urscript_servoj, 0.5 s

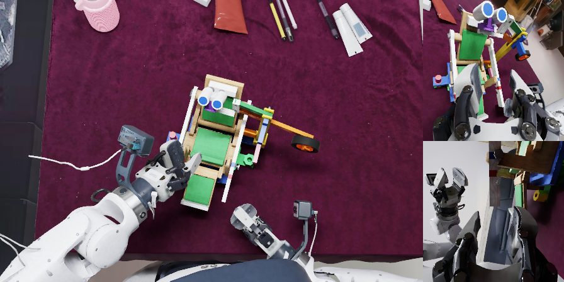R joints -65 -35 -15 -107 7 -35 -46, 260 -33 125, 69 72 9, 16 -3 -99, 44. L joints 101 -41 -59 -135 23 16 -14, 356 68 254, 69 -65 -30, -44 -72 54, 43. Camera 118 21 1326, 24 0 -97, 2 -100 0
servoj([-1.1275, -0.6117, -0.2531, -1.8638, 0.1283, -0.6114, -0.8112]) # right
rq_move(166) # right
servoj([1.7602, -0.7213, -1.0363, -2.3519, 0.4049, 0.2825, -0.2425]) # left
rq_move(168) # left

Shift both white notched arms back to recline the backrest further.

rq_move(167) # right
servoj([1.9972, -0.6172, -1.1552, -1.9390, -0.1343, -0.5327, -0.1767]) # left
rq_move(169) # left
